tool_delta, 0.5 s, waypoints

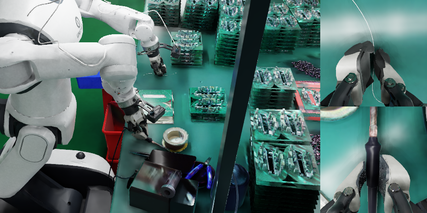R -56 966 966, 39 88 -27, -57 0 -82, 16. L 7 970 1388, 29 96 -2, -7 0 -100, 1. Camera 981, 0 65 76, 100 0 0

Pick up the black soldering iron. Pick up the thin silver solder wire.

R498501494500499500484 L512503462500500500499
